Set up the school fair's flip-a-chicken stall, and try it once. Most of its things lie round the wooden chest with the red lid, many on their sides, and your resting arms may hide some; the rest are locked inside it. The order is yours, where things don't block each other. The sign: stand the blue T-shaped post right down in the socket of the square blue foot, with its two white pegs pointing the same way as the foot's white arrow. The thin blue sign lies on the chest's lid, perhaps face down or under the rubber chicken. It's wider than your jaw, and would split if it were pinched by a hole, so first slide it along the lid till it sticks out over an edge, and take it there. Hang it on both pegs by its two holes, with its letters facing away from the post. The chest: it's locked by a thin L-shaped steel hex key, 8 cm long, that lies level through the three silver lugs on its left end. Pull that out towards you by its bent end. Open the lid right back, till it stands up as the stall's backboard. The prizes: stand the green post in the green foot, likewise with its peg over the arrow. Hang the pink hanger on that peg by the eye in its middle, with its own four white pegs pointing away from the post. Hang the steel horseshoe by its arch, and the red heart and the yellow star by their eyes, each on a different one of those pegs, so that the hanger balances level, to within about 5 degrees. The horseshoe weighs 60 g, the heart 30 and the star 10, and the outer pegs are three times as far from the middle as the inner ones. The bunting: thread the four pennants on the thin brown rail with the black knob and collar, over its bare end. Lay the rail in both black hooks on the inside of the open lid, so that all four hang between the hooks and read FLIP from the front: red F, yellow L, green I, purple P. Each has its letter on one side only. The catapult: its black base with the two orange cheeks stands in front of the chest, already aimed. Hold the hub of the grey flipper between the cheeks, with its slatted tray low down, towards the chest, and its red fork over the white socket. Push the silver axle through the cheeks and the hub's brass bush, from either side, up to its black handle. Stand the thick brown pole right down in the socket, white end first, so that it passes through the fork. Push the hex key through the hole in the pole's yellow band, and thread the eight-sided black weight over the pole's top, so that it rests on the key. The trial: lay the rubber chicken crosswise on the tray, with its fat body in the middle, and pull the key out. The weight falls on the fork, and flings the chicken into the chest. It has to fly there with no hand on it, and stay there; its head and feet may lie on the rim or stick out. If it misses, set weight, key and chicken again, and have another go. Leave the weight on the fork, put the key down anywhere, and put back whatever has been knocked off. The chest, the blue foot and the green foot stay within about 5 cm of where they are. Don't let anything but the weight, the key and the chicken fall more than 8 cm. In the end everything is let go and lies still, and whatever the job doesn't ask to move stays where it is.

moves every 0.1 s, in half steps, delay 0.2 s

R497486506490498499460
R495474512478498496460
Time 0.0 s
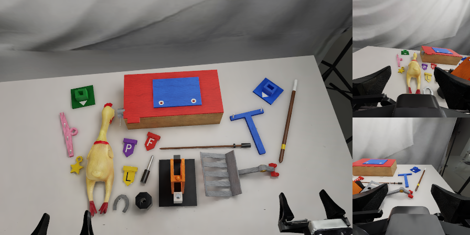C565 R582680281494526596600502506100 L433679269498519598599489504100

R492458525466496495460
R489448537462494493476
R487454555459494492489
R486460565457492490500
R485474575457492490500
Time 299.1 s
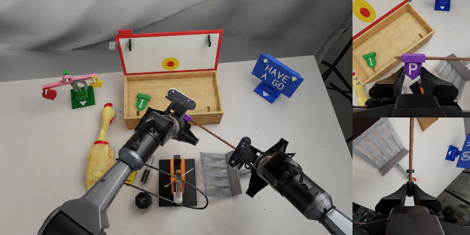C565 R561687301516594530556466576014 L503687333525588542582504443035

L500502500500500498514
L500502500500500498512
L500502500500500500509
hold
hold
hold
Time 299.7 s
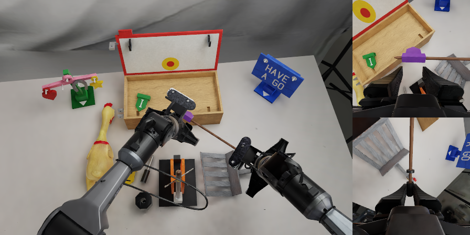C565 R561687301516594530556466576014 L503687333525587542582504443046

L493484489
L488466481
L463460483496496500500
L441466489492490499500
L425494506488486501500
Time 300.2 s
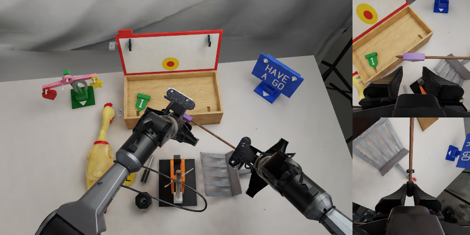C565 R561687301516594530556466576014 L502682331526587543582504443046

L418518523486484503500
L423530527488484503500
L431536536490484503500
L434536544490484503500
L436536549492486503500
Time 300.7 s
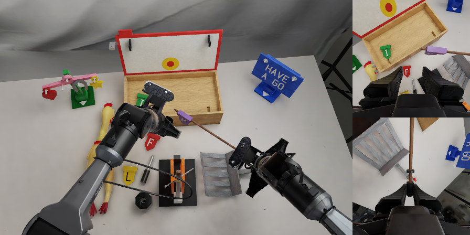C565 R561687301516594530556466576014 L487682336519589541588503453046

L437536553494486501500
L439536555496484502500
L445536555496484502500
L463526539496490502500
L475526536498490498500
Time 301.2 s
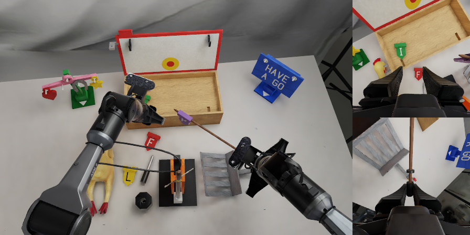C565 R561687301516594530556466576014 L474689347514590541593503463046

L481524534500490496500
L485524537503490494500
L487522537503490494500
L489516533503490494500
L494512524502492496500
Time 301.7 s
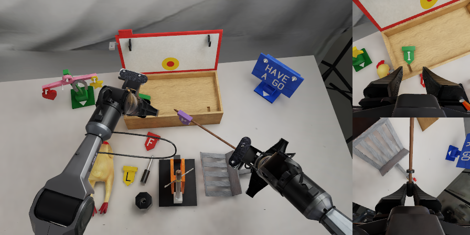C565 R561687301516594530556466576014 L470693353512590542595502469046

L496510520502496496500
L498510520
L500512522504498496500
L500512522
L502512520
